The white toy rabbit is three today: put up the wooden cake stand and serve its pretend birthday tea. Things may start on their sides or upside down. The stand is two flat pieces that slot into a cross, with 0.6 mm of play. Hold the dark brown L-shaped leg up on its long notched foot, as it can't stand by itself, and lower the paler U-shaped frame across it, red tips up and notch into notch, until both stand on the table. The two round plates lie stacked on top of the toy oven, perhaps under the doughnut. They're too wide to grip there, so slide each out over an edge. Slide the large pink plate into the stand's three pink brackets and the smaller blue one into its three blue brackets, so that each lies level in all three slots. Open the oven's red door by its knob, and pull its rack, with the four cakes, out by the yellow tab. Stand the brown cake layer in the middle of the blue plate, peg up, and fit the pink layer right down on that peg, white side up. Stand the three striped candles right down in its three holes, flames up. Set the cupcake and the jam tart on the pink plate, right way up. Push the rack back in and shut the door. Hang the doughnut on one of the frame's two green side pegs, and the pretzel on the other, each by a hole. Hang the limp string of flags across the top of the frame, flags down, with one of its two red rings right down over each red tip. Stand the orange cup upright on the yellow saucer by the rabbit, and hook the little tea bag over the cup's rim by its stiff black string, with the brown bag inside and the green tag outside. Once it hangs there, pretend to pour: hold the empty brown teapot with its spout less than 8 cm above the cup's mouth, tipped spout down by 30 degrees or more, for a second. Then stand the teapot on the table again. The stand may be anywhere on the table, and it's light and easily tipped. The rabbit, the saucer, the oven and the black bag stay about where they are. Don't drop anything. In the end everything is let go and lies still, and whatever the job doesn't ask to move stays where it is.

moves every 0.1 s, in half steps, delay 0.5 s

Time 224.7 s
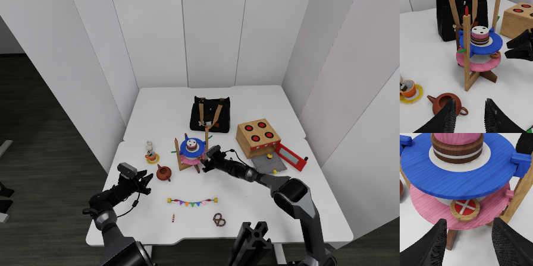C547 R504710402443552563574500567043 L445678360546544577586501449026

R667508521507532503500
R668510519507532503500
R668510519507532503500
R666512519505532503500
R664512518506530501500
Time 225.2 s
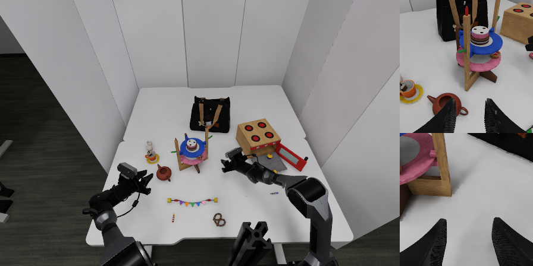C547 R533715405456553572585501552043 L445678360546544577586501449026

R657512514506528501500
R649514513506528501500
R619514510504522502500
R591512508504516502500
R549506503502508501500
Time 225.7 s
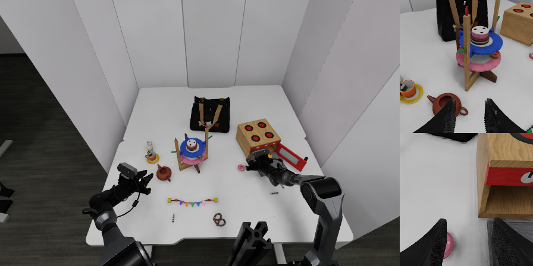C547 R568720408474553581595500530043 L445678360546544577586501449026

R522498504
R507494503
R505494504
R505494504
R505494504
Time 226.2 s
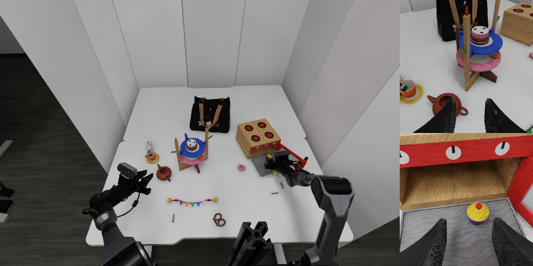C547 R594724411489552585599500513043 L445678360546544577586501449026

R505494504
R503494504
hold
hold
hold
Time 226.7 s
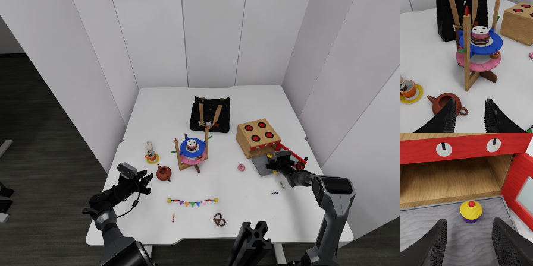C547 R596724411489552585599500513043 L445678360546544577586501449026

hold
R496512518
R494526537
R492534545
R492536545
R492532536
R491530529
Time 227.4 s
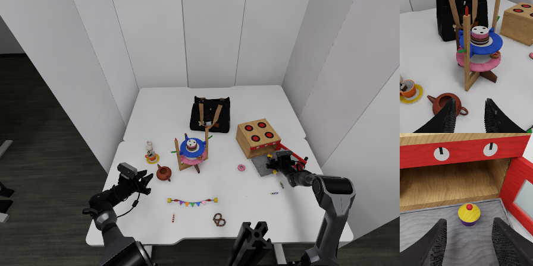C547 R596723412489551586599500513043 L445678360546544577586501449026

R491522514
R491512505
R493504501
R493502501
R494502499
